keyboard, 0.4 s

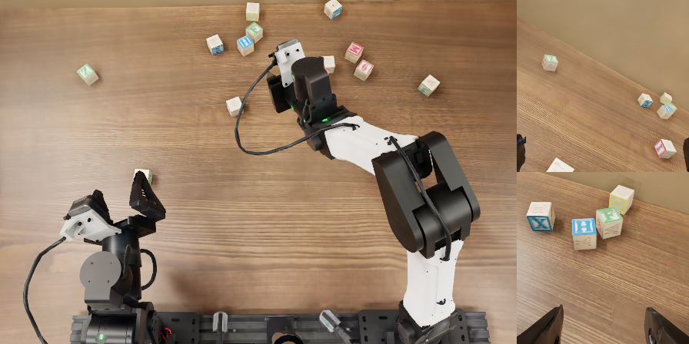R 36 805 495, -34 49 80, 91 -4 41, 48. L -252 714 211, -17 11 98, 88 -44 20, 91. Camera 895, -1 95 32, 100 1 0

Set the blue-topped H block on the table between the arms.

R> a12 f7 w17 k5 q2 l2 x1
